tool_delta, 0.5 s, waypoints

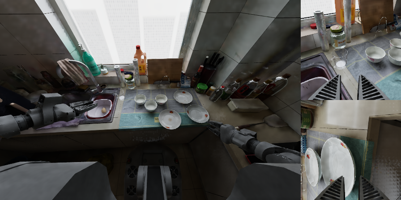R 414 580 264, -14 68 72, 13 73 -67, 26. L -355 424 327, 41 53 74, 87 0 -49, 31. Base. Head 0 49. Camera 650, 0 76 65, 100 0 0

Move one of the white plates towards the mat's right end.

R498507554500500501499 L500500500500500500501 B500500500 E500500
